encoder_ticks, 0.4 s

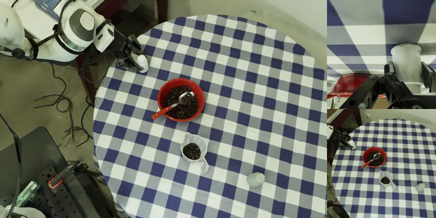R joints 72 65 -40 -95 -14 140 116, 598 278 32, 40 -58 -71, 82 57 -1, 41. Camera 346 -188 928, 21 29 -93, 80 -60 0
2863,2789,1598,970,1884,3636,3372,41

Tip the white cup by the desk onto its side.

2826,2714,1622,925,1926,3672,3295,1
